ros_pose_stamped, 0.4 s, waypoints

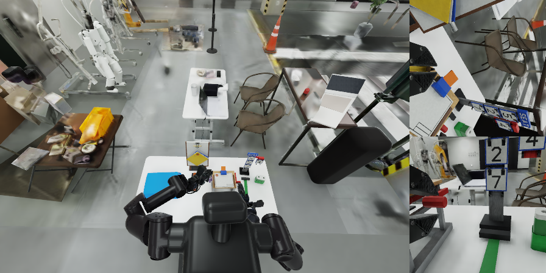R 430 -234 131, 93 10 -36, -36 -3 -93, 28. L 476 7 276, 62 -56 -54, -67 -74 0, 8. Camera -81 67 1420, 62 -1 -79, 1 -100 2
right_pose: {position: {x: 0.4303, y: -0.2345, z: 0.1313}, orientation: {x: -0.612, y: 0.552, z: -0.377, w: 0.423}}
right_gripper: {position: 0.0275}
left_pose: {position: {x: 0.4760, y: 0.0070, z: 0.2764}, orientation: {x: 0.821, y: -0.313, z: 0.446, w: 0.172}}
left_gripper: {position: 0.0083}

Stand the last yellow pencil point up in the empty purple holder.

right_pose: {position: {x: 0.4310, y: -0.2351, z: 0.1316}, orientation: {x: -0.610, y: 0.553, z: -0.379, w: 0.423}}
right_gripper: {position: 0.0280}
left_pose: {position: {x: 0.4815, y: 0.0085, z: 0.2658}, orientation: {x: 0.821, y: -0.312, z: 0.446, w: 0.170}}
left_gripper: {position: 0.0000}
